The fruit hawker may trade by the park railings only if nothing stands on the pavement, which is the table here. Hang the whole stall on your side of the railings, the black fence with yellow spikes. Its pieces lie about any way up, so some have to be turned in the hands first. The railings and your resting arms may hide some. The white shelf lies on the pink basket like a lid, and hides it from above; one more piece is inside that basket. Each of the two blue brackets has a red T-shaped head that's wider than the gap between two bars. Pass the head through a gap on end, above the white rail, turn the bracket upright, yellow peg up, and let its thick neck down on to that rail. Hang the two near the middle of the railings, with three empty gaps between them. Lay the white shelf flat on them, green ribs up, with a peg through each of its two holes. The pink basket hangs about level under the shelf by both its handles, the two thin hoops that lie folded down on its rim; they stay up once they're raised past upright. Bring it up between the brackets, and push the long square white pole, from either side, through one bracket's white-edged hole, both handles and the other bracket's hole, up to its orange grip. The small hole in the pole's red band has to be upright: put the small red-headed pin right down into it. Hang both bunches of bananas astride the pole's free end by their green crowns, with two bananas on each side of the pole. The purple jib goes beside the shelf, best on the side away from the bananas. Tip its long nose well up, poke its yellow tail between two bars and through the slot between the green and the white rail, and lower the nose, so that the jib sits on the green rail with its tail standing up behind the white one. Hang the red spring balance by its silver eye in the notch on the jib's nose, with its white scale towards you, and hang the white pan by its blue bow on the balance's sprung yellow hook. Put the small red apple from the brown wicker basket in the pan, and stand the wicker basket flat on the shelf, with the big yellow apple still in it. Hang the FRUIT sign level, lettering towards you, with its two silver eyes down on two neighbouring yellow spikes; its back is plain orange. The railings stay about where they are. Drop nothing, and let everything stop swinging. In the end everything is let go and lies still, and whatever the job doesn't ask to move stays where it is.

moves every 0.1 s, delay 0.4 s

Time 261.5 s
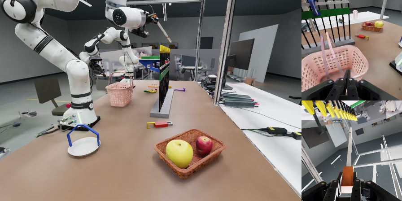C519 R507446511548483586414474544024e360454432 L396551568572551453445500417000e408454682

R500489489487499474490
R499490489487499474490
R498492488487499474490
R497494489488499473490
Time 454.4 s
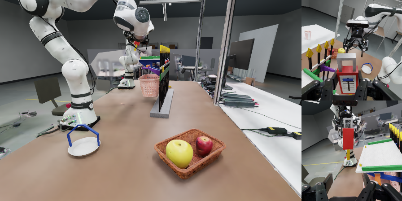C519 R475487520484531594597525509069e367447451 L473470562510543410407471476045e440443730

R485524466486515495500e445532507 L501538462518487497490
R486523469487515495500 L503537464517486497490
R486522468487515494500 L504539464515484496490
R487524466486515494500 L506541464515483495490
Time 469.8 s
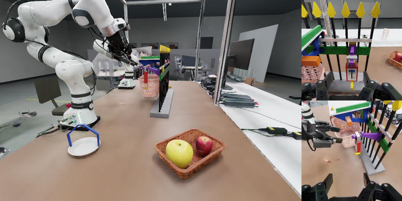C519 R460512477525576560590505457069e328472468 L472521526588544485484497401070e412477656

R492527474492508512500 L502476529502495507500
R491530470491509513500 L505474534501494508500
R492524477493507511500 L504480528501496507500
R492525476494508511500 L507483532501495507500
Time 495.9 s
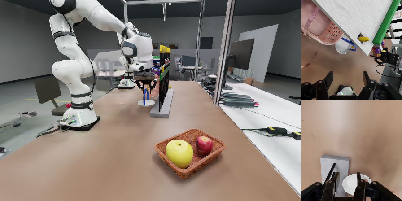C519 R494566475504596527400503504040e389444474 L457518562531576442536435434069e434442714

R531508466487494496540 L516488540502498504500e509504541
R527507476490495496534 L513491533501499504500e506504534
R528508476491495496525 L514492535502498504500
R530508474490495496515 L515493536502498504500
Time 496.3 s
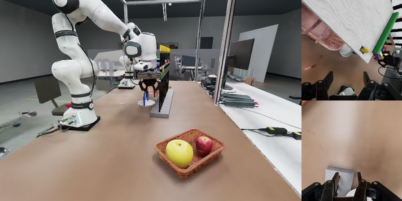C519 R500567464505599515400505499048e394443471 L460512571530578445540437433069e438442723

R533509469488494496506 L518491539503498504500
R528508480492495496500 L513494531501498503500
R530509481492495496500 L515493533501498503500
R532509480492494496500 L517494535502497504500
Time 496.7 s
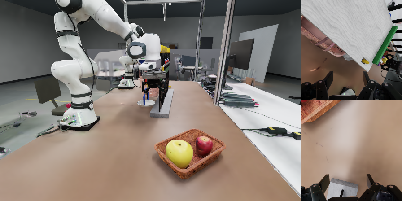C519 R507569452506600501400506493088e401443466 L466508582529581448544441432069e440443733

R534509476490493496500 L520493538503497505500
R536511475490493495500 L521491541503496505500
R538512475490493495500 L522491543503495506500e500511532
R538513476491493496500 L521491542503495506500e498510529
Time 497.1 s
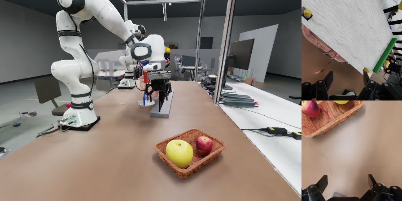C519 R513571441507599489401506488087e408444461 L472504591529583452547444432069e442445742

R539515476491493496500 L514495529502497504500
R541516477491492496500 L507499516501498502500
R542517478490492496500 L501503505
R535514490494493497500 L499506500
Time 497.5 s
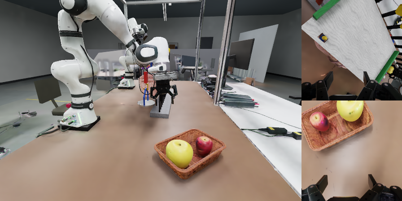C519 R521573430510597476402506482087e415447454 L479500603527586457554450432069e442448749

R535515492494493497500 L499506499
R536515490492492497500e530517493 L501506499
R539516485490492497500e533519495 L501504499
R533514493493493497500 L502503498
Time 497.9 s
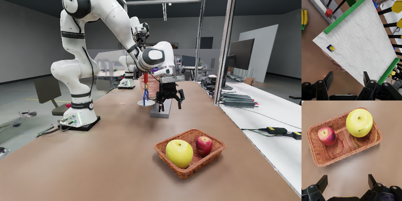C519 R530577418513593465403505477087e423451447 L480498608526587458555451432069e442449753

R535516493493492498500 L502501498
R537518491492492497500 L502500497
R540519488491491497500 L501500497
R535518494493493498500 L501500497
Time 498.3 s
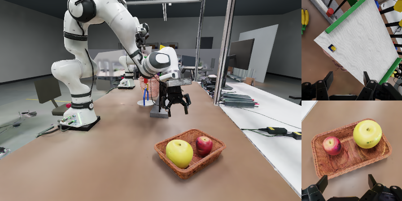C519 R537580410516589456404504472087e430455443 L480500608526587459555452432069e442449753

R532518497494493499500 L501500497
R530515500494493499500 L501500498
R527513502494494499500
R524511504495495499500
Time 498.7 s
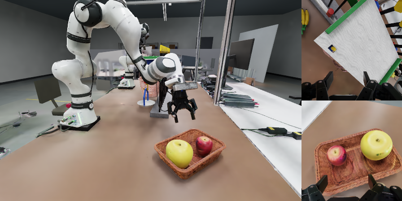C519 R545585402520583449405502467087e437460441 L480500608526587459556452432069e442449753

R521509507496495499500
R518508508497495499500
R516506509498495500500
R515506510498495500500
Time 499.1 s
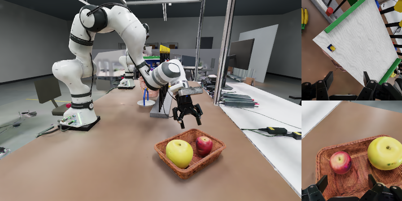C519 R550588398522580445406501465087e442465439 L480500607526587458556451433069e442449753

R515506511498495500500
R514506511498496500500
R512505513499496500500
R510504515499496500500
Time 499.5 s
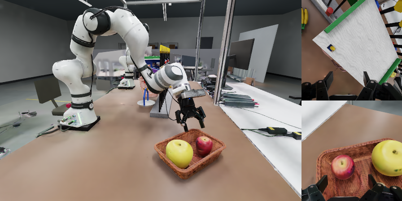C519 R554590395524578442407501463087e445468438 L480500607526587458556451433069e442449753

R509503516500496500500
R508502517500496500500
R507501517500497500500
R507501517500497500500
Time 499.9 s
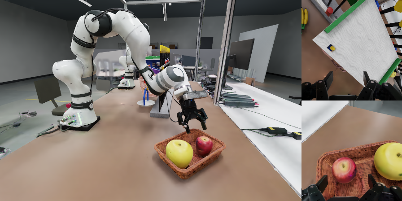C519 R556591393524577440407500462087e447470438 L480500607526587458556451433069e442449753

R506501516
R503501510
R501501504
hold
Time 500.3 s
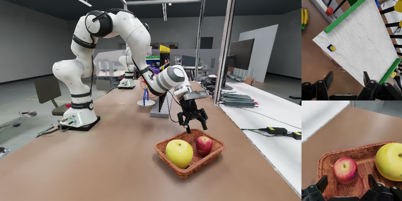C519 R556592394525576440408500461087e447470438 L480500607526587458556451433069e442449753

R499501499
hold
hold
hold
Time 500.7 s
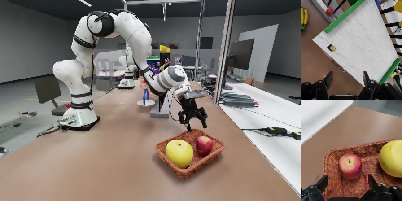C519 R558592397526576440409500460087e448470440 L480500607526587458556451433069e442449753

R503512492
R507523483
R510531476
R514535473
R515533476
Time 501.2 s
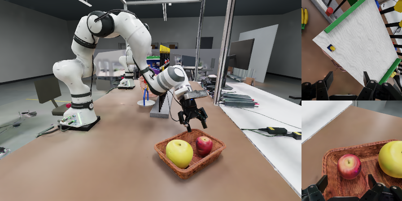C519 R557592397526576440408499460087e449471439 L480500607526587458556451433069e442449753

R516529479
R515523483
R515519486
R512511491
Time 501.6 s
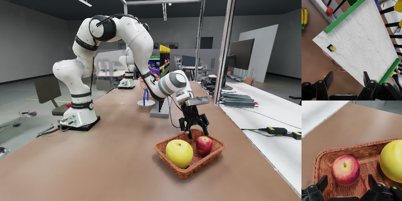C519 R558601390524576440408499461087e452477437 L480500607526587458556451433069e442449753

R510506495
R507501498
R506499499
R504499499501497499460
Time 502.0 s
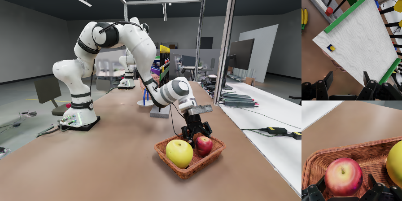C519 R561607386524577440408499461087e455482434 L480500607526587458556451433069e442449753

R504499499501497499460
R502500499501498500460
R501500499500499500460
R500501500500499501460
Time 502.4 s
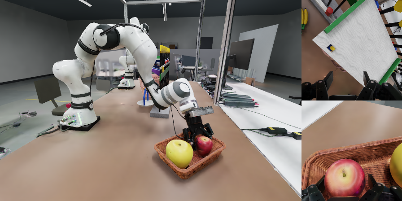C519 R562608385525576440408499461085e456484434 L480500607526587458556451433069e442449753

R500501501500499501460
R500501501500499501460
hold
hold
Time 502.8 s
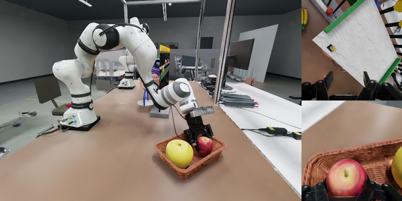C519 R563607385526576441408500460070e456484433 L480500607526587458556451433069e442449753

hold
hold
R500493501
R499485502
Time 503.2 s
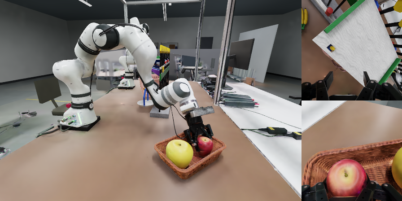C519 R563607385526577441409500459070e456484433 L480500607526587458556451433069e442449753

R498467504
R496449505e483467514
R493434505e477458518
R488427507
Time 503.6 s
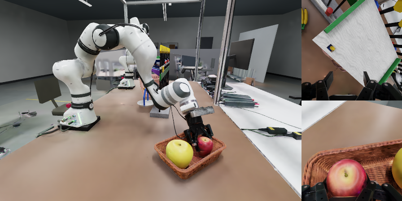C519 R563607385526577441409500459070e455484433 L480500607526587458556451433069e442449753

R484444508
R480465507499503502490
R479484506500503503490
R480495505500503503490
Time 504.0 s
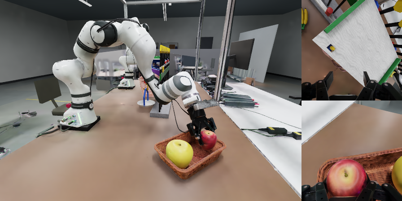C519 R567594385529577443410502457070e453479434 L480500607526587458556451433069e442449753

R482497504500503503490
R484495503499503502490
R487493502499503502490
R490492501499502501490
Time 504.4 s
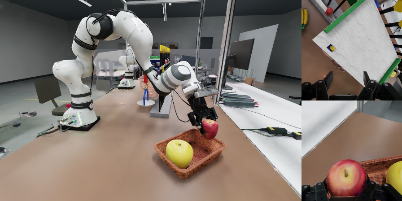C519 R566586386529576443410502457070e449473436 L480500607526587458556451433069e442449753

R494494500
R497497499
hold
R502502499
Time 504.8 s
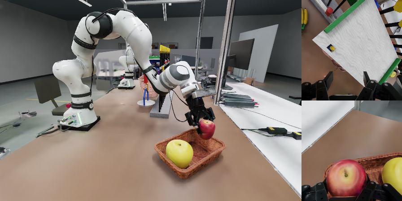C519 R562586387527577442409500459070e448471437 L480500607526587458556451433069e442449753

R503503500
R503503500
R503503500
R503503500
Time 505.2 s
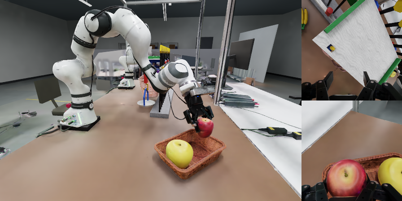C519 R561584387526577442409500459070e447470438 L480500607526587458556451433069e442449753

R503502500
R503502500
R503502500
R503502499
R503501499
R504500499
R504499499
R504499499
R502500500
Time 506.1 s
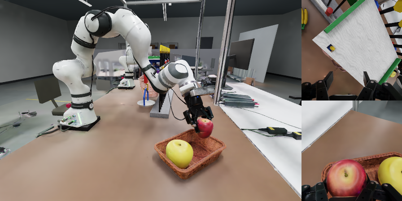C519 R561585387526577442409500459070e447470438 L480500607526587458556451433069e442449753

hold
hold
hold
hold
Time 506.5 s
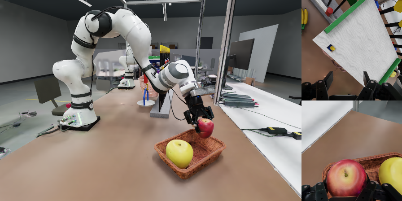C519 R562585387526577442409500459070e447470438 L480500607526587458556451433069e442449753

hold
R490484515500498500490
R480469530499496500490
R468455543499494500490
R455445550499492501490
R456456537499494501490
R449457537499494502490
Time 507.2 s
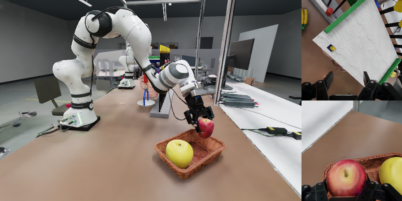C519 R562584389527577442409500458070e445468439 L480500607526587458556451433069e442449753

R445459539499494503490
R440458546500493503490
R437454551499492503490
R447465537499493502490
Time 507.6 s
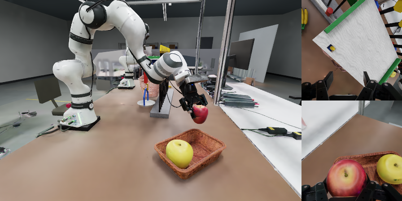C519 R557572400532576443412501453070e438460444 L480500607526587458556451433069e442449753

R445465537499493502490
R443466538499492502490
R445469539499492502490
R446470538499492502490
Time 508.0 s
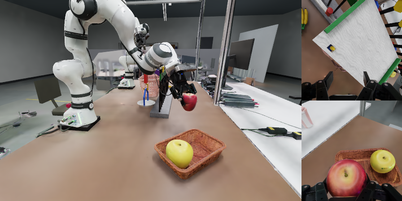C519 R547560413534576444414501448070e424451451 L480500607526587458556451433069e442449753

R448472535499493501490
R457480524499494501490
R458483523498494501490
R458484525498494501490
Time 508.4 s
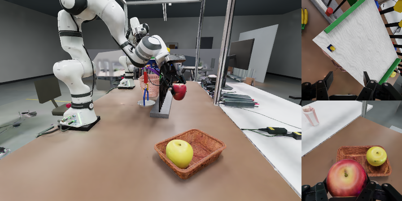C519 R535550425537576446418500443070e408445460 L480500607526587458556451433069e442449753

R457483529499494502490e442501514
R463486523499495501490e450502510
R460485522498495501490
R457486522498495502490
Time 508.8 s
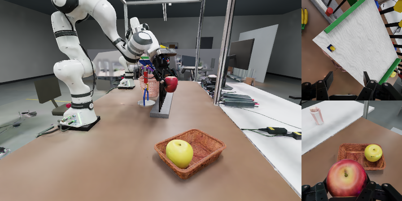C519 R526543433540575448421500439070e394443465 L480500607526587458556451433069e442449753

R453486525498495502490
R459489518498496502490
R458489518497496502490
R457490520497495502490
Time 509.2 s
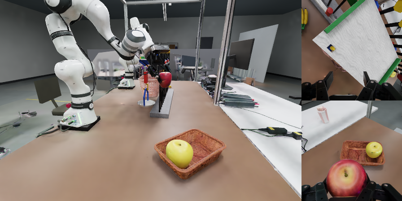C519 R519539443543575450424501435070e383443468 L480500607526587458556451433069e442449753

R455491525497495502490
R461493518497496502490
R460494519497495502490
R459496521497495502490
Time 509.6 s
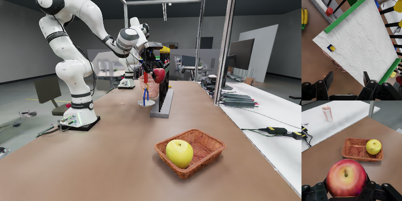C519 R512535450545575452427501432070e372445469 L480500607526587458556451433069e442449753

R456497525497494502490
R463498518497496501490
R463500519497495501490
R462502520497495501490
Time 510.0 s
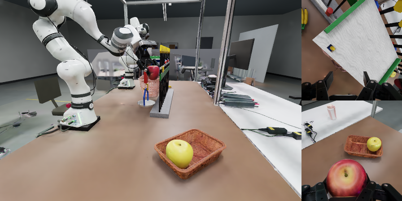C519 R504532459547575454430500429070e362448467 L480500607526587458556451433069e442449753

R460504525497494501490
R466504517497496501490
R466507518497495501490
R466510519497495500490
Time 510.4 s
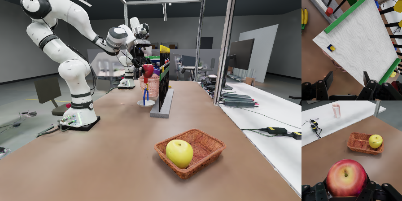C519 R495531470550575456434500425070e352452464 L480500607526587458556451433069e442449753

R464513524497495501490
R470511516497496500490
R472514516498497500490
R473518518498496499490
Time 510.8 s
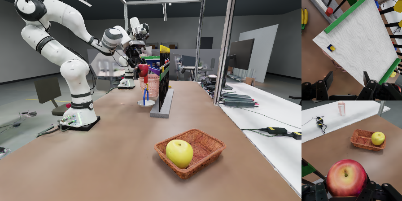C519 R488531478553574459438500421070e346456460 L480500607526587458556451433069e442449753

R471522523498496499490
R476519516498497499490
R478522515498497499490
R479525515498497500490e500501492
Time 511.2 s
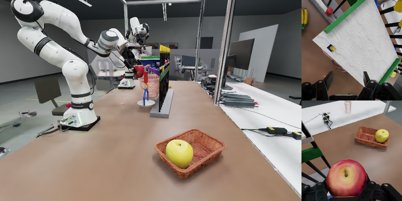C519 R480535488556574462445499417070e342458456 L480500607526587458556451433069e442449753

R479530520499496500490e504498495
R483527516499497500490
R485532518499496500490
R488536520500495500490
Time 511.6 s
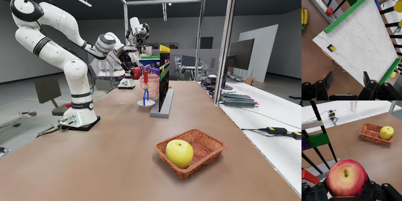C519 R475539496558573464449499414070e342459454 L480500607526587458556451433069e442449753

R488541523500494500490
R490535516500495500490
R492537515500495500490
R493539516500494500490
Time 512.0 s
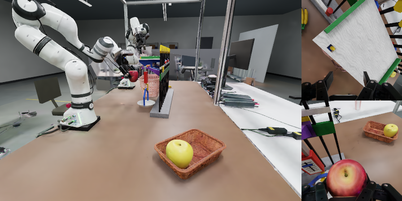C519 R469546504561572467454498411070e344458453 L480500607526587458556451433069e442449753

R494543518499493499490
R498536511498495499490
R499538510499495499490
R500539511499494499490e525489534
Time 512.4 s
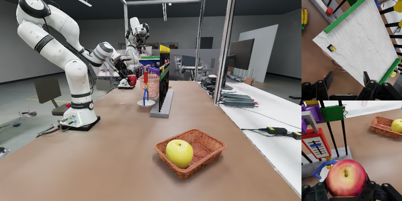C519 R466555512563573472460499408070e347455457 L480500607526587458556451433069e442449753

R500540512499494499490e526489536
R499538510499495500490
R498533509500494501490
R498526509500494501490
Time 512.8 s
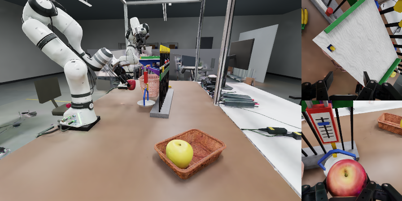C519 R464565519566571476466500406070e352452464 L480500607526587458556451433069e442449753

R499521507500494501490
R499517504499494500490
R500514502499495500490
R500513501499496499490
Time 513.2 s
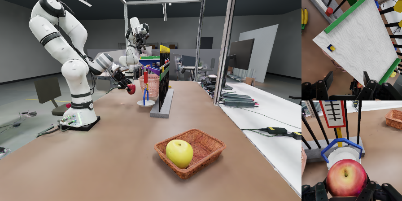C519 R462574523568571481473500404070e356451472 L480500607526587458556451433069e442449753

R501512500500496499490
R501512500500496500490e508499511
R501511499499496500490e509498510
R501510497
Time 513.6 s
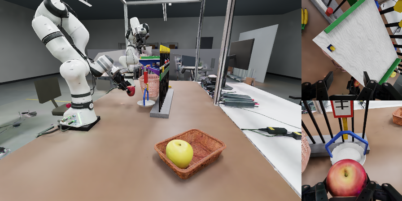C519 R461578526569571485478500402070e358451475 L480500607526587458556451433069e442449753

R501508496
R502507495
R502505494
R502505494
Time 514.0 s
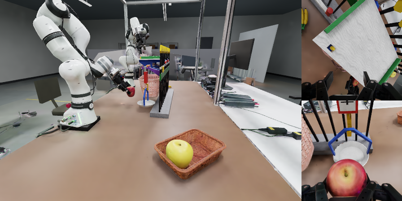C519 R461580527570570488482501402070e359451477 L480500607526587458556451433069e442449753

R502505494
R502504494
R501504495
R500502496
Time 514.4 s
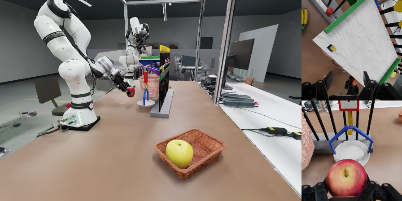C519 R460580528570571488483501402070e360450478 L480500607526587458556451433069e442449753

R499502497
R499501498
hold
hold
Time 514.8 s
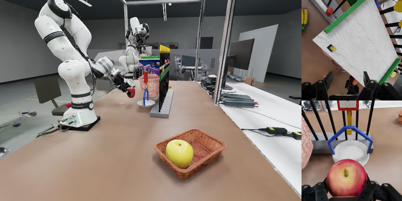C519 R461581527570571488483500401070e360450479 L480500607526587458556451433069e442449753

hold
hold
hold
R511502498
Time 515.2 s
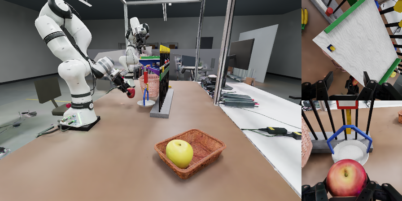C519 R461582526569571488483500402070e361450480 L480500607526587458556451433069e442449753

R522505496
R532508494
R538508495
R540507498
R540506501
R536504503
R533502504
